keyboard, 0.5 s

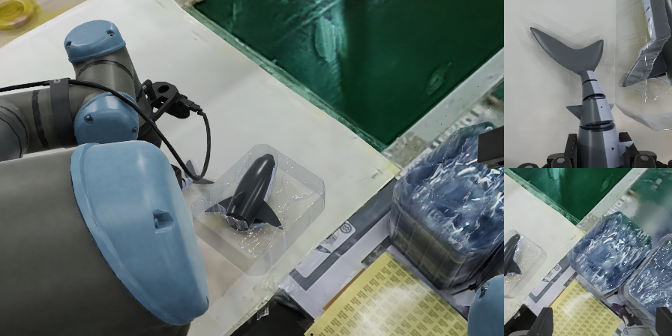R 282 469 329, 5 88 47, 100 0 -10, 87. L -149 833 517, 21 96 -17, 74 -27 -61, 40. Camera 899, 0 82 57, 100 0 0

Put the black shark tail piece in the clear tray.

L> r27 i11 q1 x40
